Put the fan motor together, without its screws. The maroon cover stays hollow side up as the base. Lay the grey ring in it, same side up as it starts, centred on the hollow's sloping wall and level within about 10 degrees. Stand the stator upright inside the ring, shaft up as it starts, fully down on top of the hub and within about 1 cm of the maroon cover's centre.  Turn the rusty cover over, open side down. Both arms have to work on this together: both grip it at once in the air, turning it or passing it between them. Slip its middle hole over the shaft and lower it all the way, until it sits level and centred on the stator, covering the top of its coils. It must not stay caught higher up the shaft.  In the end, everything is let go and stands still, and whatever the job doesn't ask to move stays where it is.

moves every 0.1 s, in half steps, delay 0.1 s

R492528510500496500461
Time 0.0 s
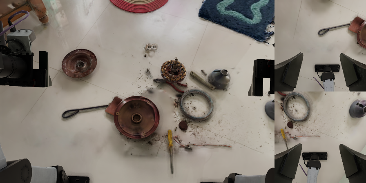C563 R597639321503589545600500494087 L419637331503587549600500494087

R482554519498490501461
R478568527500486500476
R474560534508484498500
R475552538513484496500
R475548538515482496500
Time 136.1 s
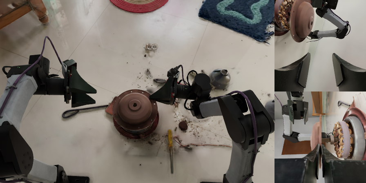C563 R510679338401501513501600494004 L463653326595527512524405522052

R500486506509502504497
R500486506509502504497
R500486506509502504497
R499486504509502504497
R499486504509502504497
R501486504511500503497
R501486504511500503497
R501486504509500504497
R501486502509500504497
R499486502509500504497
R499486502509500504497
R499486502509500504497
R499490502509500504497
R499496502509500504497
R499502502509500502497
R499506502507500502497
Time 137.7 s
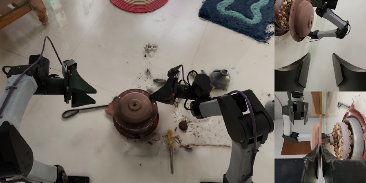C563 R511680338401501514500600495004 L463653326595527512524405522052

R499506502507500502497
R499506502509500502497
R499500502509500502497
R501494502509500502497
R500492500509500502497
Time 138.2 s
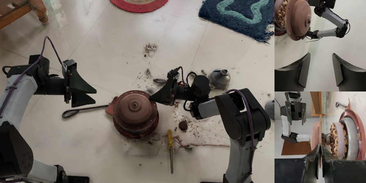C563 R511682339401501514500600494004 L463653326595527512524405522052

R498492501509500502497
R500492500509500502497
R500492500509500502497
R498492501509500502497
R500492500509500502497
R501492502509500502497
R501492502509500502497
R500492500509500502497
R498492501509500502497
R498492501509500502497
R501504502509500502497
R501518502509500502497
R498530501509500502497
R498530501509500502497
R501516502511500503497
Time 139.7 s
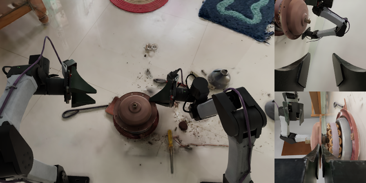C563 R511688338401502514501600493004 L463653326595527512524405522052

R499508502513500503497
R499504502513500503497
R499504502511500503497
R499504502511500503497
R499504502511500503497
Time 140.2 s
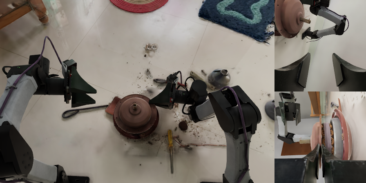C563 R511691338401501514500600494004 L463653326595527512524406522052

R499508502509500502497
R498510501507500502497
R500508500
R499506498
R499504498
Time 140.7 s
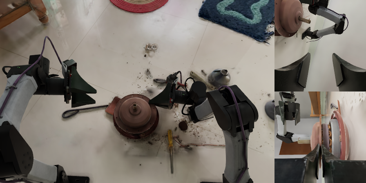C563 R511692339401500514499600497004 L463653326595527512524406522052

hold
hold
hold
hold
hold
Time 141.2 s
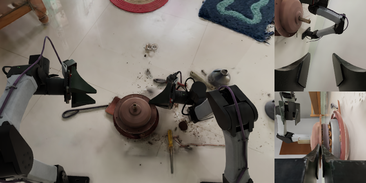C563 R511692339401500514499600497004 L463653326595527512524406522052

hold
hold
hold
R499506498
R499508498
R499508498502500499522
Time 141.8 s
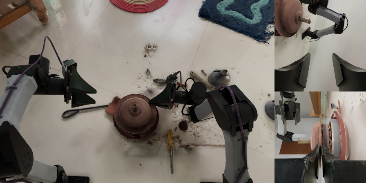C563 R511692339401499514499600497004 L463653326595527512524406522052

R499508498501500498522
R499508498499500498517
R499506498
R499504498
R499504498
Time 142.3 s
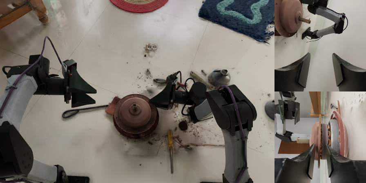C563 R511693339401499514499600499025 L463653326595527512524406522052

R499504498
R514506505
R525506510
R537508515
R544508515
R542486509496496493500
R541464505494494487500
R538438504493494481500
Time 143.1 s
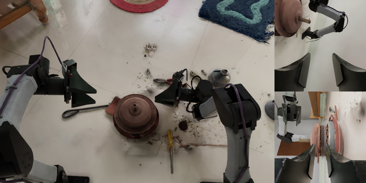C563 R518693343401500517500600499025 L463653326595527512524406522052

R536408504494494479500
R535404501494494477536
R536420494487494475536
R528460480478494481521
R517490470476492488500
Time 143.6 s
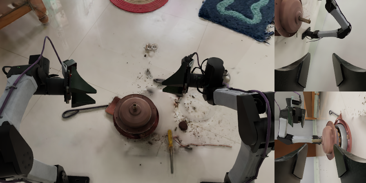C563 R525676350402512518514599506060 L463653326595527512524406522052

R509502464478492494500
R504496468482494497500
R504486476490494501500
R503480481492496502500
R503476482494496502500
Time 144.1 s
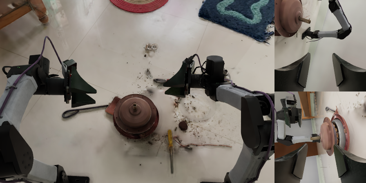C563 R526679348403517516517598498060 L463653326595527512524406522052

R503476482494496502500
R503476482494496502500
R502474483497496503500
R502474485497496503500
R502474485
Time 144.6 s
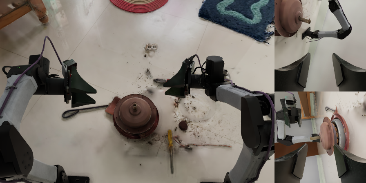C563 R526679347403518516518598497060 L463653326595527512524406522052

R502474485
R502474485
R502474485
R502474485
R502474485
R503476487
R501486489
R503496495
hold
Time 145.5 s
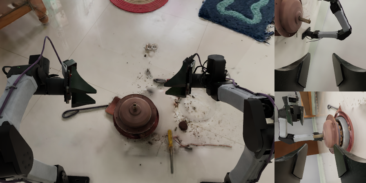C563 R526676346402517514517599497060 L463653326595527512524406522052

hold
hold
hold
hold
hold
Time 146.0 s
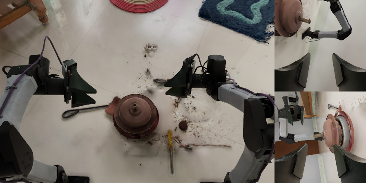C563 R526676346402517514516599496060 L463653326595527512524406522052

hold
hold
hold
hold
hold
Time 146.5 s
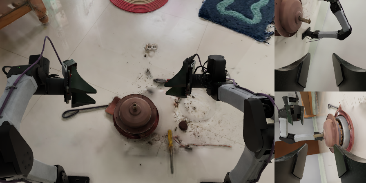C563 R526676346402517514516599496060 L463653326595527512524406522052

hold
hold
hold
hold
hold
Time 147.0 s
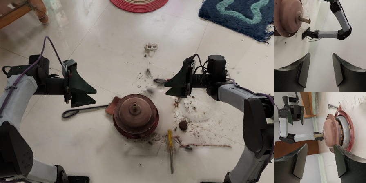C563 R526676346402517514516599496060 L463653326595527512524406522052

done
